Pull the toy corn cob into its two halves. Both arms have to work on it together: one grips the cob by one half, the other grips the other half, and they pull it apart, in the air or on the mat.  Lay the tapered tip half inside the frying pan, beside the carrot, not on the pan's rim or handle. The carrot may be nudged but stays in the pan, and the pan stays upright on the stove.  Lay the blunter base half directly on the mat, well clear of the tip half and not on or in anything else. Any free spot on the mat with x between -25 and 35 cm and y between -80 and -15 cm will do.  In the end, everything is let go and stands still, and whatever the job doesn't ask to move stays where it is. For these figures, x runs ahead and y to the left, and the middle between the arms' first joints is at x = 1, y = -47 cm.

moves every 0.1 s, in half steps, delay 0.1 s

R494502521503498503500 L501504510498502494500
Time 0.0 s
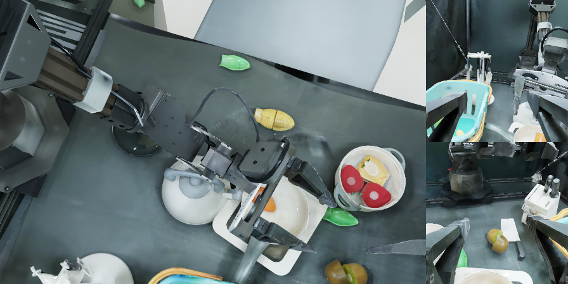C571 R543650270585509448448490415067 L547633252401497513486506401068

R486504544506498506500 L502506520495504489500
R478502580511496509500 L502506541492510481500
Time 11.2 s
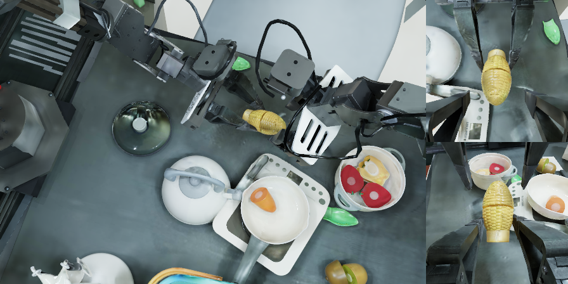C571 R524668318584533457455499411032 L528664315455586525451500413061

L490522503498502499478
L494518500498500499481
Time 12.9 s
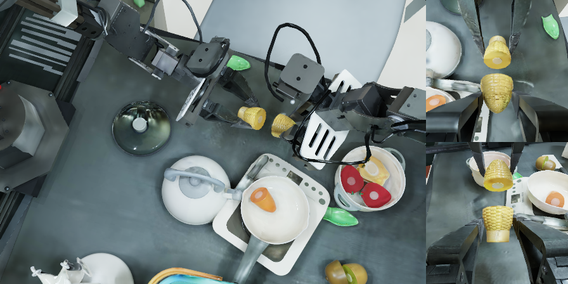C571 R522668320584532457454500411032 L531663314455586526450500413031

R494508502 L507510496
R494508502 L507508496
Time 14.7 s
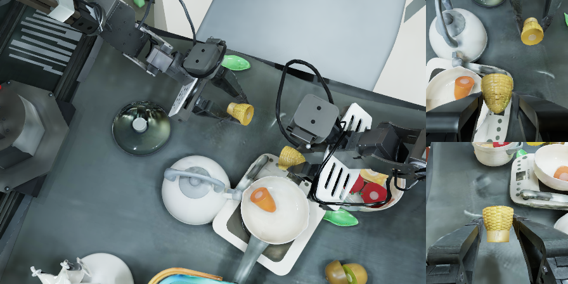C571 R517676325581544461455502411032 L533662297449583523458500409031

R489560512512504519490 L508566408500486500490
R497548509507504515490 L508574437499490498490
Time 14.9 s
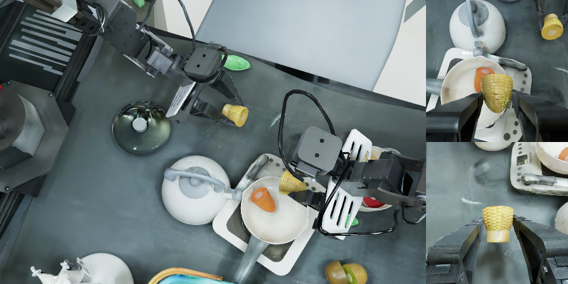C571 R515680326578549461455502411032 L533664290447582521462500407031

R501538504501504510490 L506570458499494496490
R502526501497502505490 L508566477496496493490
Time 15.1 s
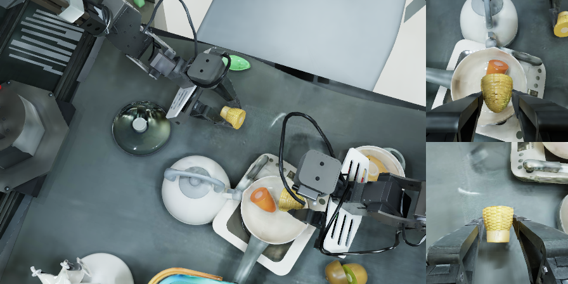C571 R514686326575554461453502412032 L533669283445581520465500406031

R501518504 L510558484496498493490
R503510503497500503490 L510546484498498492490
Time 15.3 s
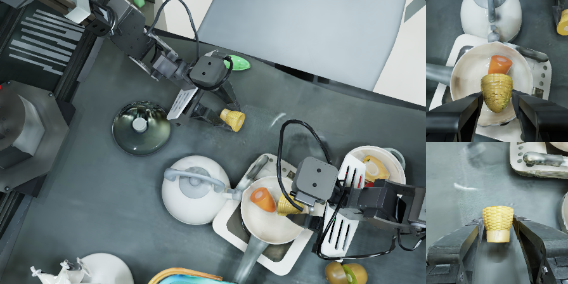C571 R514688326573555460452500412032 L533673282446582519466500406031

R504504505 L509538487498498492490
R504502505 L509534487498498492490
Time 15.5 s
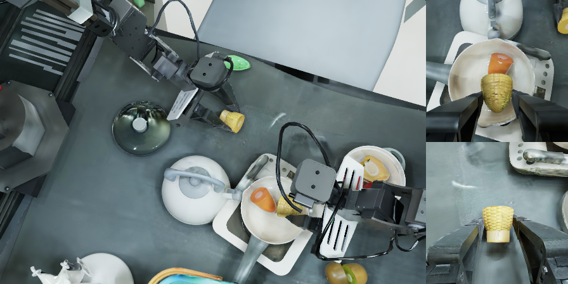C571 R514689326573555459452499412032 L533674282446582519466500406031

R504500505 L507528489496500495490
R504500505499498498523 L509526489496500495519
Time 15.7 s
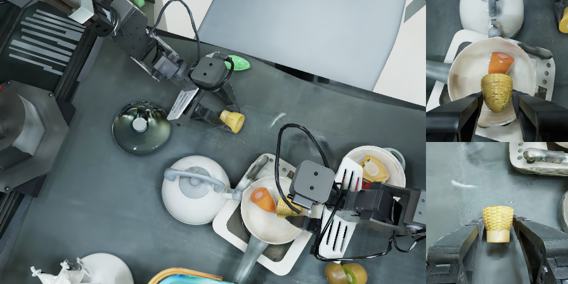C571 R514689326573555459452499412032 L533675282446582519466500406031

R504500505499498498523 L509526489498498494519
R503500503500498500520 L509526489498498494516
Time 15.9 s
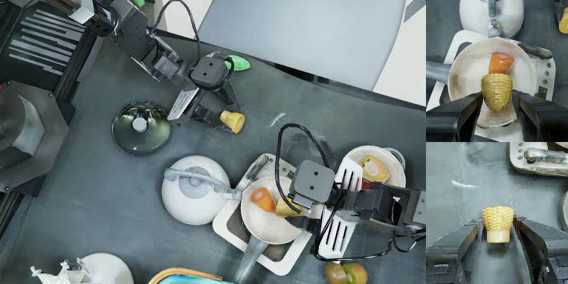C571 R514689326573555459452499412043 L533675282446582519466499406039

R501500504 L509526489498498492500
R499490504499498498500 L511514488498498492500
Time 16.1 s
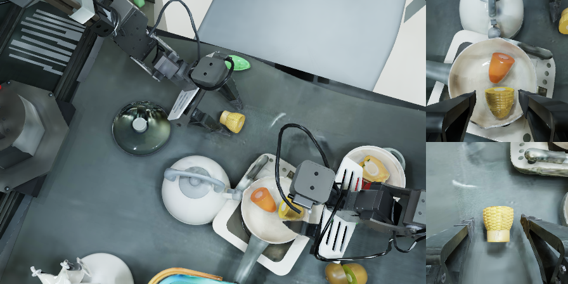C571 R514689326573555460452499412054 L533675282446582519466500406048

R499478504498500494500 L513504488498498492500
R494450508495500489500 L518474484
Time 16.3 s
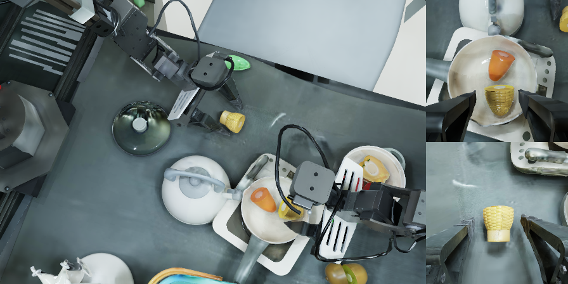C571 R514689326573555459452499412054 L534676282447583519466500406048

R486430510492498486500 L523446485
R477418515491498484500 L530432481
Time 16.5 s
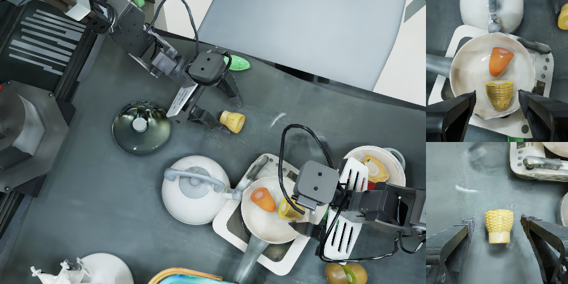C571 R514685327575552458452499412054 L536673281448583519466500406048

R473416514492500481500 L538430480
R471428515493500483500 L538444480
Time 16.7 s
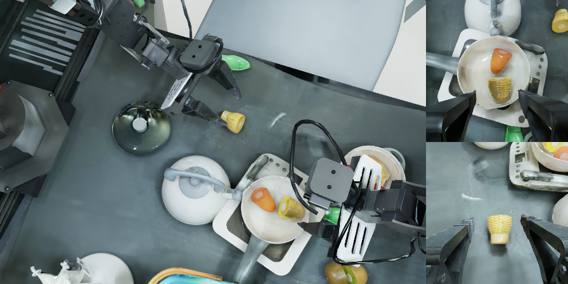C571 R513678328578546457452499412054 L539666280448583519466500406048

R472442513494500487500 L534458481
R481468506496500493500 L521484487
